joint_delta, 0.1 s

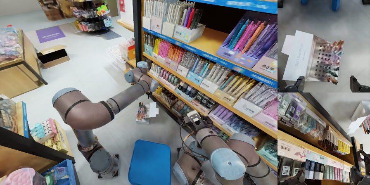R joints 127 -164 136 -113 -128 24, 150 -230 423, 86 -12 -50, 11 99 -5, 88. L joints 45 -78 91 -93 -99 320, 436 -1 227, -23 0 -97, 5 100 -1, 86. Camera -129 68 966, 65 -4 -76, -9 -100 -3

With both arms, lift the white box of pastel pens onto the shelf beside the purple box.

R500500500500500500501 L507518534480516599501
